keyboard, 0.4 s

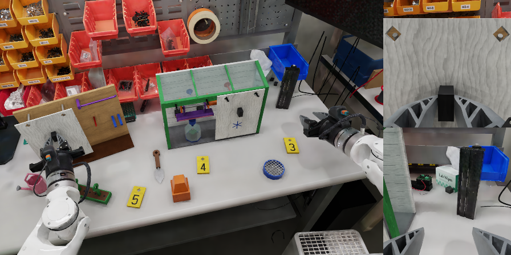R 363 621 618, -27 33 91, 96 0 28, 46. L -446 608 540, -41 -1 91, 91 -1 41, 14. Camera 774, -3 73 69, 100 3 0

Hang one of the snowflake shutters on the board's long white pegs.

R> x1 L> a3 f3 w4 x14
